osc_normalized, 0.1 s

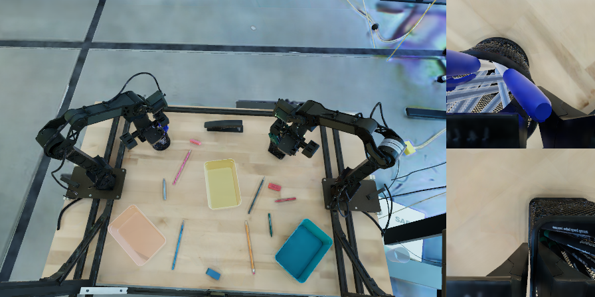R 170 -261 87, -2 -1 -100, 61 79 -2, 3. L 175 306 89, -2 3 -100, -70 71 3, 5. Camera -298 -6 1039, 42 1 -91, 5 -100 1

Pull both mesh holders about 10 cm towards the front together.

[-0.010, 0.002, 0.002, 0.000, 0.000, 0.000, 1.00, -0.015, 0.001, 0.001, 0.000, 0.000, 0.000, 1.00]
